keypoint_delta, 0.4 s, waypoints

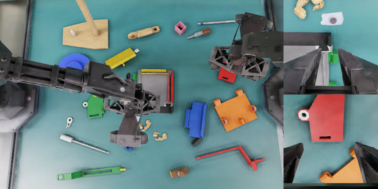R 244 729 238, 12 99 7, 93 -8 -35, 68. L -56 739 127, -1 100 0, -100 -1 3, 20. Camera 792, -4 97 22, 100 5 0

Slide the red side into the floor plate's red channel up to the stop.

R504546504496500502504499498 L500500500504500500495500501
